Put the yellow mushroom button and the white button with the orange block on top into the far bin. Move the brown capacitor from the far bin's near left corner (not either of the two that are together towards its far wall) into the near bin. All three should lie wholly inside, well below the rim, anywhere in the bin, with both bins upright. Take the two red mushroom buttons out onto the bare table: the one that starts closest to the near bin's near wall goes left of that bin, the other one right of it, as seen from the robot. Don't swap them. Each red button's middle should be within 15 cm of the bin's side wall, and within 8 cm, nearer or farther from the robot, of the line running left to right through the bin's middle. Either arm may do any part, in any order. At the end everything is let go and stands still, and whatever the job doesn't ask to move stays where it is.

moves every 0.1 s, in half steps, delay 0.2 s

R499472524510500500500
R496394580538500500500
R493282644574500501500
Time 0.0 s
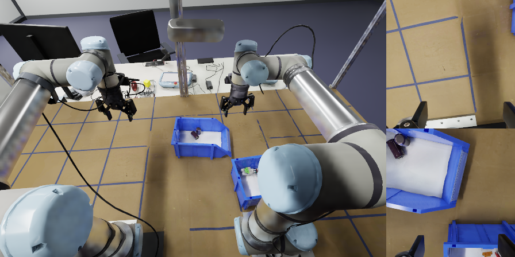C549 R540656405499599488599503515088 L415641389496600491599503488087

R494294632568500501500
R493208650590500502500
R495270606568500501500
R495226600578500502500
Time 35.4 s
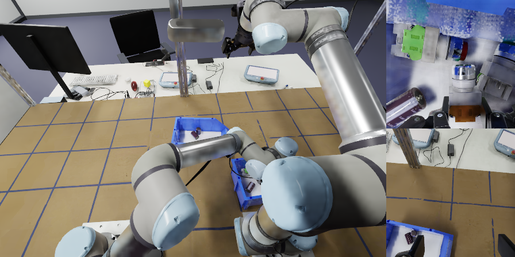C549 R539595434497587550599495514088 L577718352500600504595499532037

L498470496
L498458494
L500450494
L500446494
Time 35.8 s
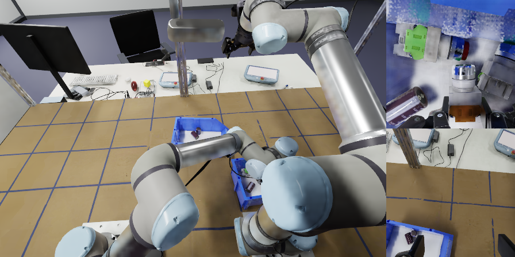C549 R539595434497587550599495514088 L576717352499600504595499532037

L500446494
L500446494
L500452494
L500452494
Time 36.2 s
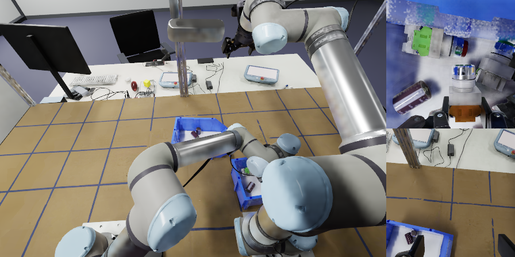C549 R539595434497587550599495514088 L576711352499600504595499532037

L500450494
L500448494
L500446494
L500446492498502500490
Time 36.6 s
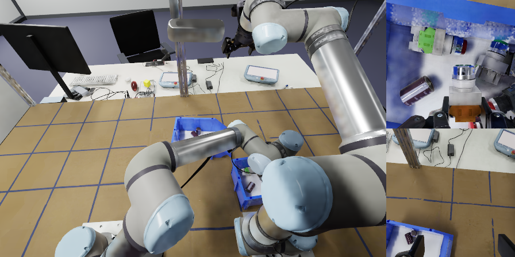C549 R539595434497587550599495514088 L576706351499600504595499532037

L500446492
L500446492
L500450492
L500450492
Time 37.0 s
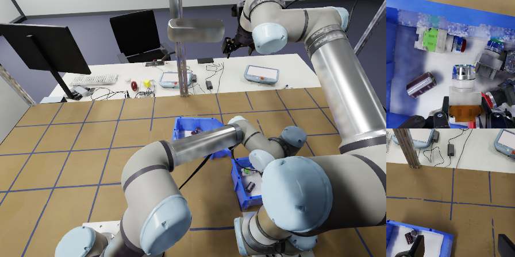C549 R539595434497587550599495514088 L576700351499600504595500532037

L500450492
L500448492
L500446492
L500446492
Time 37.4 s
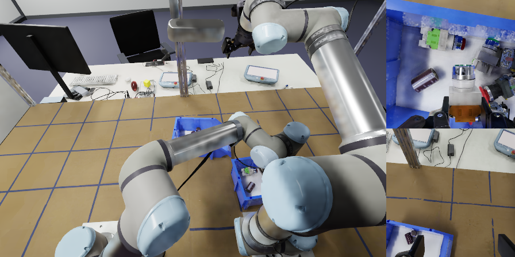C549 R539595434497587550599495514088 L576695350499600503595500532037

L500450492
L500450492
L500450492
L500450494
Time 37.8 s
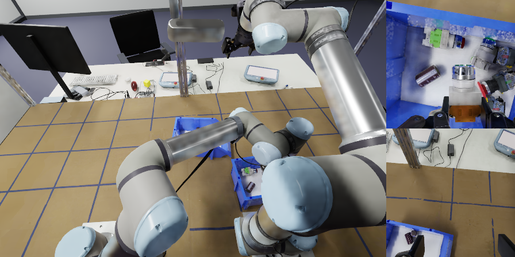C549 R539595434497587550599495514088 L576689349499600503595500532037

L500460494
L502472496
L502482496
L502488496
